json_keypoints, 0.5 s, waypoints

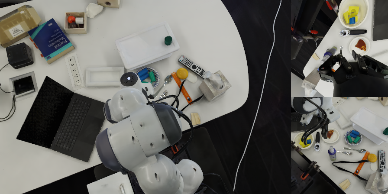R 393 -21 176, -14 -5 -99, 76 64 -14, 45. Camera 97 49 1443, 26 -9 -96, -35 -94 -1
{"arm": {"points": [409.7, -15.1, 294.5, 368.1, -41.0, 180.3, 417.1, 0.0, 171.4]}}

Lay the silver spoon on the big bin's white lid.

{"arm": {"points": [516.1, -206.3, 275.5, 472.3, -203.8, 159.4, 526.1, -169.6, 157.3]}}
